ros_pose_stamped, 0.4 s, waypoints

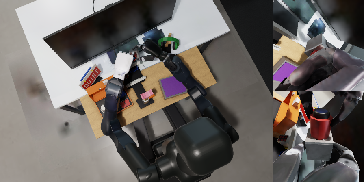R 578 -18 280, 35 81 -47, 78 3 63, 46, tips 17 87 172, 17 148 187, 0 92 117, -19 97 120, -36 104 117. L 552 9 319, 36 -57 -74, 56 -50 66, 33, tips -4 93 164, -3 144 176, 10 97 113, 24 100 112, 41 104 109. Camera 177 167 1456, 18 -8 -98, -44 -90 0
right_pose: {position: {x: 0.5782, y: -0.0175, z: 0.2797}, orientation: {x: -0.479, y: -0.713, z: -0.504, w: 0.096}}
right_gripper: {position: 0.0455}
right_thumb: {thumb_x: 0.0166, thumb_y: 0.0873, thumb_z: 0.1725}
right_index: {index_x: 0.0171, index_y: 0.1476, index_z: 0.1872}
right_middle: {middle_x: -0.0001, middle_y: 0.0925, middle_z: 0.1170}
right_ring: {ring_x: -0.0185, ring_y: 0.0974, ring_z: 0.1198}
right_little: {little_x: -0.0359, little_y: 0.1035, little_z: 0.1169}
left_pose: {position: {x: 0.5525, y: 0.0090, z: 0.3193}, orientation: {x: 0.863, y: 0.351, z: 0.063, w: 0.357}}
left_gripper: {position: 0.0325}
left_thumb: {thumb_x: -0.0044, thumb_y: 0.0928, thumb_z: 0.1639}
left_index: {index_x: -0.0026, index_y: 0.1445, index_z: 0.1759}
left_middle: {middle_x: 0.0097, middle_y: 0.0970, middle_z: 0.1127}
left_ring: {ring_x: 0.0244, ring_y: 0.1001, ring_z: 0.1122}
left_little: {little_x: 0.0412, little_y: 0.1038, little_z: 0.1088}

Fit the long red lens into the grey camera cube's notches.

right_pose: {position: {x: 0.5794, y: -0.0184, z: 0.2782}, orientation: {x: -0.489, y: -0.707, z: -0.502, w: 0.094}}
right_gripper: {position: 0.0000}
right_thumb: {thumb_x: 0.0165, thumb_y: 0.0873, thumb_z: 0.1725}
right_middle: {middle_x: 0.0000, middle_y: 0.0925, middle_z: 0.1169}
left_pose: {position: {x: 0.5523, y: 0.0113, z: 0.3226}, orientation: {x: 0.861, y: 0.351, z: 0.062, w: 0.363}}
left_gripper: {position: 0.0000}
left_index: {index_x: -0.0026, index_y: 0.1442, index_z: 0.1758}
left_little: {little_x: 0.0412, little_y: 0.1039, little_z: 0.1086}
